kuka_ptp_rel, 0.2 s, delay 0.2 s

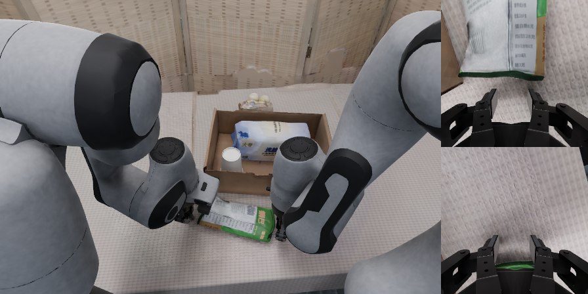R joints -5 5 22 -170 -29 174 113, 276 -121 27, 0 -2 -100, -93 37 -1, 40. L joints -24 13 8 -164 17 187 34, 357 119 22, 16 -6 -98, -91 37 -17, 40. Camera -112 44 825, 65 -2 -76, -7 -100 -3

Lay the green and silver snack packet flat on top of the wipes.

R: PTP_REL {A1 0.49, A2 0.06, A3 -0.47, A4 -0.02, A5 -0.06, A6 0.08, A7 -0.01}
R: GRIP(40.2)
